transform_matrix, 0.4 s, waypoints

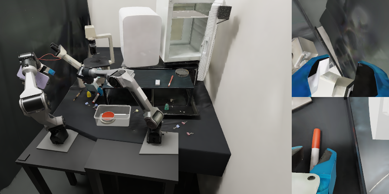R 367 137 34, 58 -8 -81, -13 -99 0, 42. L 310 408 241, 74 30 -60, 4 87 49, 43. Camera -714 -240 786, 81 2 -58, 3 -100 1
right matrix: 0.807 -0.133 0.575 0.367 -0.108 -0.991 -0.077 0.137 0.580 0.000 -0.814 0.034; gripper: 0.042
left matrix: -0.675 0.043 0.737 0.310 0.386 0.871 0.303 0.408 -0.629 0.489 -0.604 0.241; gripper: 0.043

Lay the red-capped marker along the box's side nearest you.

right matrix: 0.813 -0.130 0.568 0.363 -0.108 -0.991 -0.074 0.141 0.573 -0.001 -0.820 0.016
left matrix: -0.672 0.043 0.740 0.309 0.390 0.869 0.304 0.409 -0.630 0.493 -0.600 0.241; gripper: 0.042
